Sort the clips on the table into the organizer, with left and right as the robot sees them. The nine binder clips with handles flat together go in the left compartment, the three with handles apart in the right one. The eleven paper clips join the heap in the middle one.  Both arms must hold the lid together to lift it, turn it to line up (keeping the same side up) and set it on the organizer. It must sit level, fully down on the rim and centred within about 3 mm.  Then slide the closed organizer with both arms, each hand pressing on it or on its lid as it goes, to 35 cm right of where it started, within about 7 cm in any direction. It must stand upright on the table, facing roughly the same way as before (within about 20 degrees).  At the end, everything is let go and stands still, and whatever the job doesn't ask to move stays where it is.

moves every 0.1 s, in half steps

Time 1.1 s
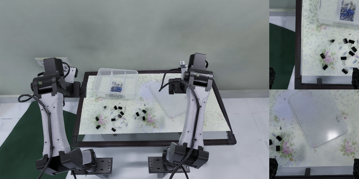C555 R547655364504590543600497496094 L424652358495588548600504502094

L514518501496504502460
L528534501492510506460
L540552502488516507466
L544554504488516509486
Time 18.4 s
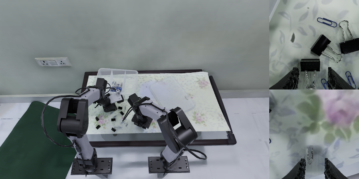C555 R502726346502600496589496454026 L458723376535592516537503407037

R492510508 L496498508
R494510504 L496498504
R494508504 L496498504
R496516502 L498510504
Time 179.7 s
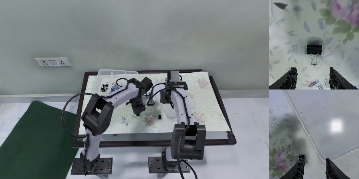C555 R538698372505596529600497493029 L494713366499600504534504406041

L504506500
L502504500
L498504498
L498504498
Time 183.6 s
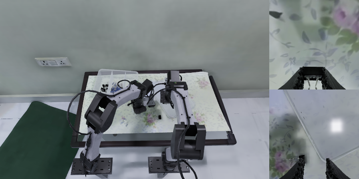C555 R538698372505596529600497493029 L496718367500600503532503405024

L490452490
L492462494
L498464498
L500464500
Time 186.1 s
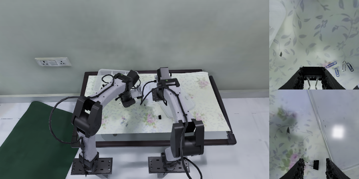C555 R525695376500595531600498509029 L479706373501600509548507412024

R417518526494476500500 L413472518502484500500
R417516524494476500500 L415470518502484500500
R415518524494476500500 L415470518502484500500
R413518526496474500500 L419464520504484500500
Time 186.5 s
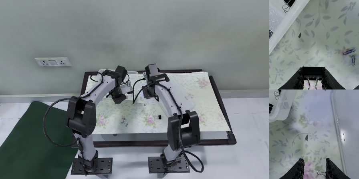C555 R512694381495595531597498522029 L466703377500600510557508418024

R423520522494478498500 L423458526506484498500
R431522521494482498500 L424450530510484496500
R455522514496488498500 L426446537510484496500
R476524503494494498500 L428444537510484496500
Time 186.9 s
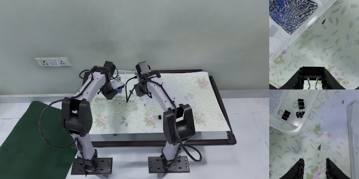C555 R502694384492595531595498530029 L453698382499599513565510425024

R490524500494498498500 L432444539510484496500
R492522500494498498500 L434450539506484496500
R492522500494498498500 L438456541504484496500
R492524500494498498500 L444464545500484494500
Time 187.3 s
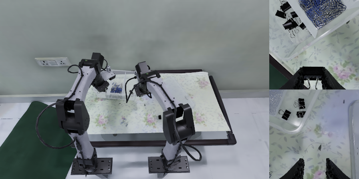C555 R502695384493595530595498531029 L443688389498598521573515433024

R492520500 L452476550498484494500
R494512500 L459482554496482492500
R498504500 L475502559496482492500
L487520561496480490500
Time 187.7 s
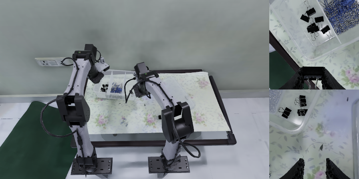C555 R501697384493596528595497532029 L436683399497597524578517440024

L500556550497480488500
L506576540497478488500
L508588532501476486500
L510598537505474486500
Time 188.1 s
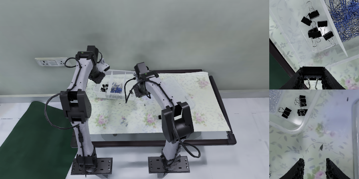C555 R501697384493596528595497532029 L436692402497598520583514446024

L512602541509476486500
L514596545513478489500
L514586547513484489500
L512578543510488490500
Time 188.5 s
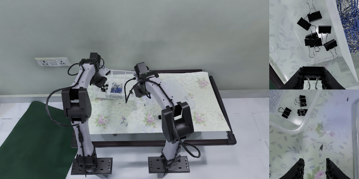C555 R501697384493596528595497532029 L437705404497598521588513454024

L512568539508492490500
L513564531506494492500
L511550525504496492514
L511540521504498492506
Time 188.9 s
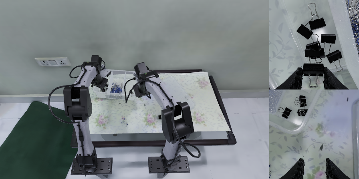C555 R501697384493596529595497532029 L437710407497597523589513456031

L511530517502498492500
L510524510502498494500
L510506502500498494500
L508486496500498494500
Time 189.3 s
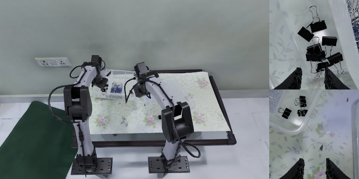C555 R501697384493596529595498532029 L437711408497597524589514457030

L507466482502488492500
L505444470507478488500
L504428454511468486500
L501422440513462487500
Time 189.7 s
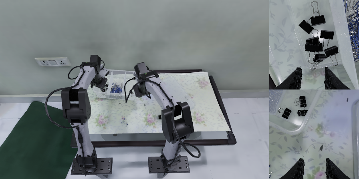C555 R501697384493596529595498532029 L437707404497597525592513463030

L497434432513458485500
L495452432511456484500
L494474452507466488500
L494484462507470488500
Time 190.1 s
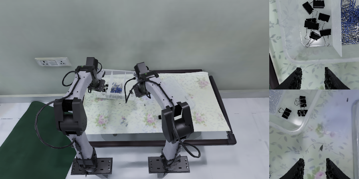C555 R501697384493596529595498532029 L437697392497596528598509482030

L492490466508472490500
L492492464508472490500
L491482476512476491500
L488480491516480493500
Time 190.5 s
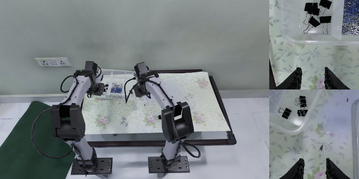C555 R501697384493596529595498532029 L437697384497596527599506491030

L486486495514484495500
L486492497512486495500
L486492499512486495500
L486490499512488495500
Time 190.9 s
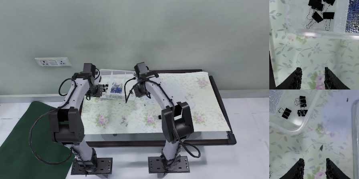C555 R501697384493596529595498532029 L436697381496596528600505496030

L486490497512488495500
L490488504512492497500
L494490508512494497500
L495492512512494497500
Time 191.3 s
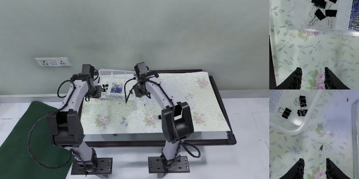C555 R501697384493596529595498532029 L435697380496596528600505498030

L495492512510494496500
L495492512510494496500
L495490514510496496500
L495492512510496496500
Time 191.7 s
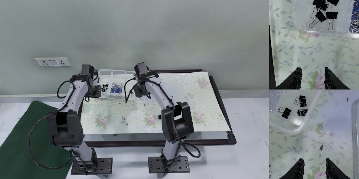C555 R501697384493596529595497532029 L434697380496595530600504500030

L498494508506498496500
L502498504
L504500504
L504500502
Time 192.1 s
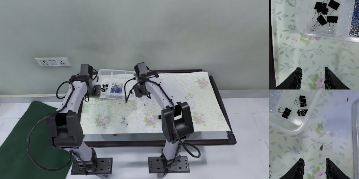C555 R501697384493596529595497532029 L434696381496594533600504501030

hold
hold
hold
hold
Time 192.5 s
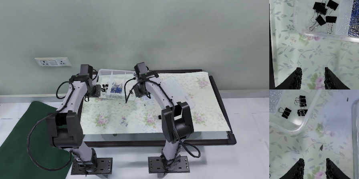C555 R501697384493596529595497532029 L434696381497594533600503501030

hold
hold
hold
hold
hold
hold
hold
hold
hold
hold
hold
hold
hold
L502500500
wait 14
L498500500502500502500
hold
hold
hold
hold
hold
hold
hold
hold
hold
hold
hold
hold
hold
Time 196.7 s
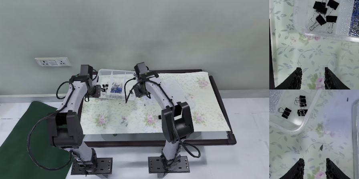C555 R501697384493596529595497532029 L434696381497595532600503501030

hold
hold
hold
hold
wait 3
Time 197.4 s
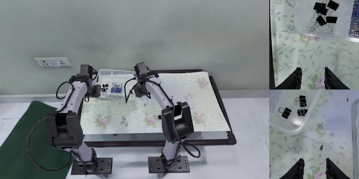C555 R501697384493596529595497532030 L434696381497594533600503501030

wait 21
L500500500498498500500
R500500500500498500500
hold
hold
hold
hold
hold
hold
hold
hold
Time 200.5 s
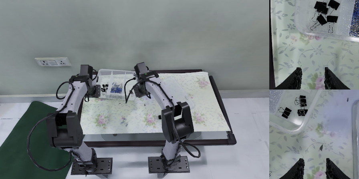C555 R501697384493596529595497532030 L434696381496594533600503502030

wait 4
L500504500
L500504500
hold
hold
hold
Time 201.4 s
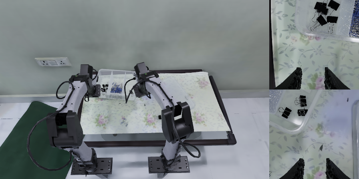C555 R501697384493596529595497532030 L434696381496594533600503502030

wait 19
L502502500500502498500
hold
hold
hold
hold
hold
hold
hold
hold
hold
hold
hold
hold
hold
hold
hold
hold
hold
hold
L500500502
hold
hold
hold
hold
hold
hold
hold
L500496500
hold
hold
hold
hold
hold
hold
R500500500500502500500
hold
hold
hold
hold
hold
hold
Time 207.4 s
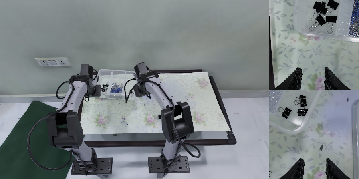C555 R501697384493596529595497532030 L434696381497595532600503501030

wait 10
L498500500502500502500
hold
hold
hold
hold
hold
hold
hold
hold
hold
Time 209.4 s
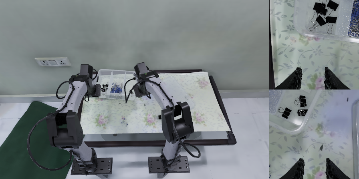C555 R501697384493596529595497532030 L434696382497594533600503501030

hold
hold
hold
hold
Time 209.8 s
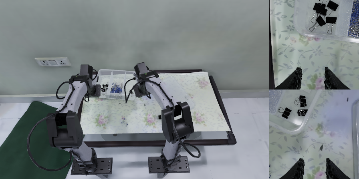C555 R501697384493596529595497532030 L434696381497594533600503501030

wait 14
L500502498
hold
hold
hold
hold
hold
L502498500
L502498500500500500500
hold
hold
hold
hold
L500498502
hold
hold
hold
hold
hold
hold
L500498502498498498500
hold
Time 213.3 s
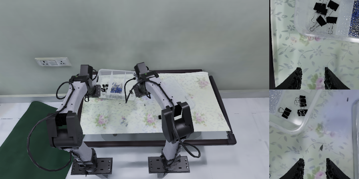C555 R501697384493596529595497532030 L434695382497594534600503501030

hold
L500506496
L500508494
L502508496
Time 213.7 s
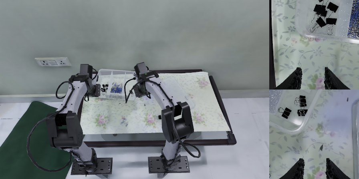C555 R501697384493596529595497532030 L434695382497594534600503501030

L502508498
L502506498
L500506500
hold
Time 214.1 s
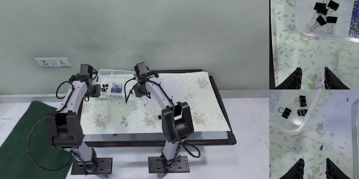C555 R501697384493596529595497532030 L434695381497594533600503502030

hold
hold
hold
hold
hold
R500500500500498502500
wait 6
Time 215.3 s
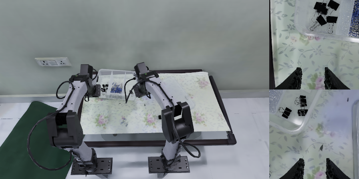C555 R501697384493596529595498532030 L434696381497595532600503502030

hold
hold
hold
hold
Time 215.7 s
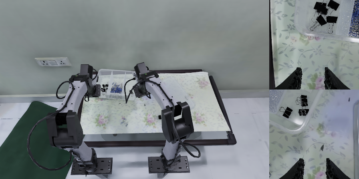C555 R501697384492596528595498533030 L434696381497595533600503502030

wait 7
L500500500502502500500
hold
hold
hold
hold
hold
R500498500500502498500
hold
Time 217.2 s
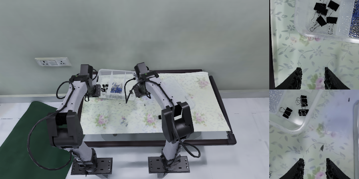C555 R501697384492596528595498533030 L434696382497594533600503502030

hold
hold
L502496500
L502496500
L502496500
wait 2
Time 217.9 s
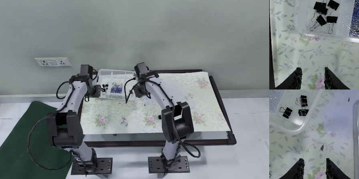C555 R501697384492596528595498532030 L434696381497594533600503501030

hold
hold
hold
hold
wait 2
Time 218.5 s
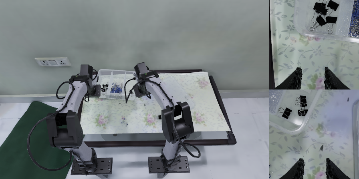C555 R501697384493596529595498532030 L434696381497594533600503501030

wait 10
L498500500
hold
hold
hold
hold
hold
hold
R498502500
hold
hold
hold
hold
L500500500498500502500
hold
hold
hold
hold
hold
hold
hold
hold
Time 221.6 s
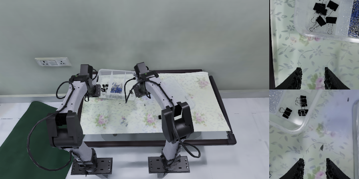C555 R501697384493596529595498532030 L434695382497594533600503501030

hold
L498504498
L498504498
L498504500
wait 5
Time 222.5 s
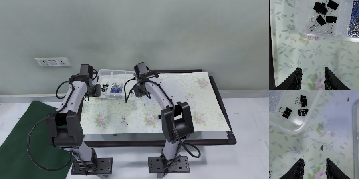C555 R501697384493596529595498532030 L434695381497594533600503501030

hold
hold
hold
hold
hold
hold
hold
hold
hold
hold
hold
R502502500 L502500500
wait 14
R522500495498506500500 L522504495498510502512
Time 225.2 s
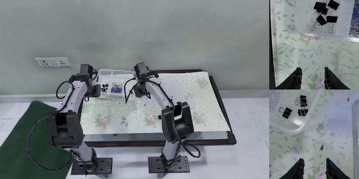C555 R501697384493596528595498532030 L434696381497595532600503501032

R545500488498514500500 L547508488496518506512
R569500481496522500500 L569512481494530510507
R581490478498528502500 L577516476491534512500
R583474478504530502500 L576520470487536513500
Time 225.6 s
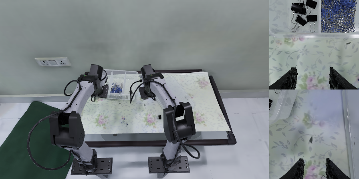C555 R511701382497597524598498522030 L446696381498595533599507486041

R583468474504530502500 L572522465485538513500
R583472472504530502500 L572526463483538515500
R586478470502532500500 L572522467485538515500
R586482466500532500500 L572518469487538513500
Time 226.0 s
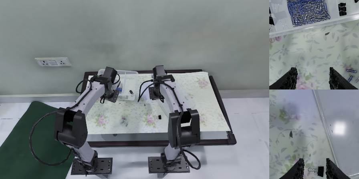C555 R523700380500597526600498508030 L458699377498596528594511469041

R584482466498532500500 L571512473489538514500
R584482464498532500500 L571512473489540514500
R584482462498532498500 L571512473487540513500
R584484458498532498500 L571514471487540513500
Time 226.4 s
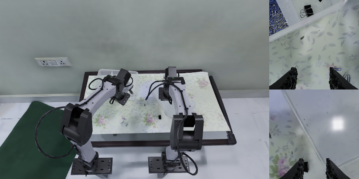C555 R538699377504597525599498490030 L473700374500597525584514447041

R582482460500530498500 L569516471485540513500
R584484460500530498500 L568516469485540511500
R582484460500530498500 L568516469485540511500
R580484460500530498500 L568516467485542511500
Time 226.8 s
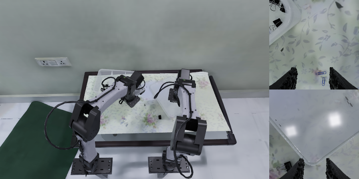C555 R552699373509597524596498473030 L487702372500598521571515431041

R580484460500528498500 L570516467485542511500
R578484462500528498500 L570516465485542511500
R578484462502528498500 L570518463484542509500
R576484464502526496500 L568518463484542509500
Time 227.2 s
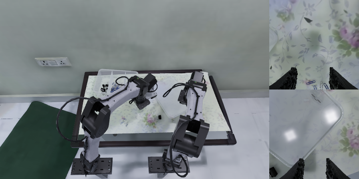C555 R566699369513597522590498456030 L500704369500598518554515417041

R578484468504526496500 L568520463484544509500
R577484472504524496500 L568520461482544509500
R581484476506524496500 L570522459482544509500
R577484484506520494500 L570522457480544507500
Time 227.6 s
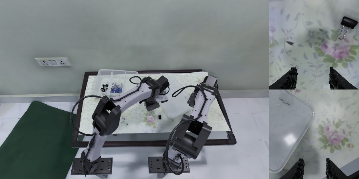C555 R579699363517596520582498442030 L514705368501599516535515408041

R568484493506514496500 L564522455478542507500
R546484504506506496500 L540520460480532507500
R527480511506500496500 L530520461480528507500
R513478515506498496500 L522520463480526507500
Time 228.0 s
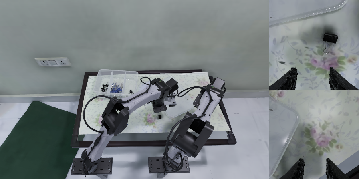C555 R585700361519596519578497438030 L524707366502599513520512403041

R509478514506498496500 L526518465482526505500
R509480514506498496500 L524520465482524505500
R507482512506498496500 L512518467482518507500
R508484510506498498500 L503522470484514505500
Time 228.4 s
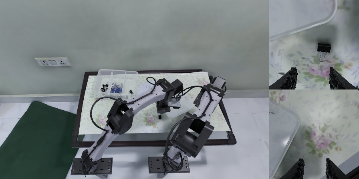C555 R586698362520596520578497438030 L529708365503599511511511401041

R504490506 L495526472484510505500
R502494504 L493530472484508505500
L495536472484508505500
L497540472484508505500
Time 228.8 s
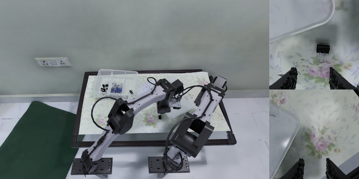C555 R586698363520596521579497438030 L530709364503599511509510401041

L499544472484508505500
L497542474486508505500
L497536476486506505500
L495530478486506503500
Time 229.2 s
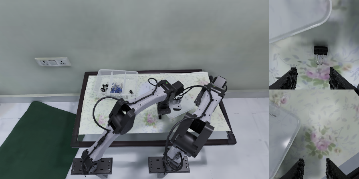C555 R586697363520596522579497438030 L530711363501600509507509401041

L497528480488504503500
L497526480488504501500
L497526480488504501500
L497524482488504501500
